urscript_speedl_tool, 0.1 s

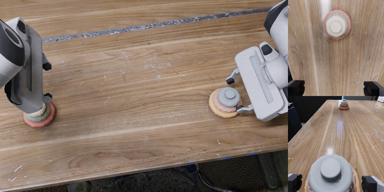R 251 744 412, -73 67 -13, -17 0 99, 77. L -231 630 384, 37 93 6, -17 0 99, 77. Camera 797, 0 88 48, 100 0 0

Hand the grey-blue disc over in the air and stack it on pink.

speedl(in_tool([0.001, 0.000, -0.097, 0.00, 0.00, 0.00]), a=5) # right
rq_move(1) # right
speedl(in_tool([0.000, 0.000, 0.000, 0.00, 0.00, 0.00]), a=5) # left
rq_move(0) # left
